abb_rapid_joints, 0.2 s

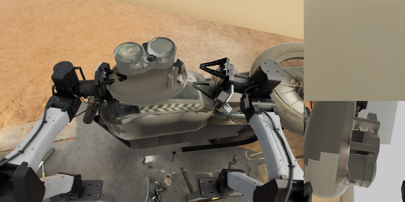R joints -4 69 61 11 -80 -90, 288 -164 155, 24 97 1, -6 1 100, 98. L joints -11 76 59 11 75 -92, 289 89 107, 7 -100 -3, 13 -2 99, 78. Camera -85 9 632, 51 -2 -86, -2 -100 1
T_ROB_R: MoveAbsJ [-4.1,68.8,60.8,11.5,-80.2,-90.0], vmax, fine, tool0;
T_ROB_R: g_MoveTo 98.2;
T_ROB_L: MoveAbsJ [-10.8,76.3,59.0,11.5,75.3,-91.6], vmax, fine, tool0;
T_ROB_L: g_MoveTo 77.6;

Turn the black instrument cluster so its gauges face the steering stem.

T_ROB_R: MoveAbsJ [-9.6,62.8,54.8,7.7,-78.2,-89.3], vmax, fine, tool0;
T_ROB_R: g_MoveTo 98.0;
T_ROB_L: MoveAbsJ [-14.0,71.3,57.9,11.9,67.2,-90.9], vmax, fine, tool0;
T_ROB_L: g_MoveTo 37.1;
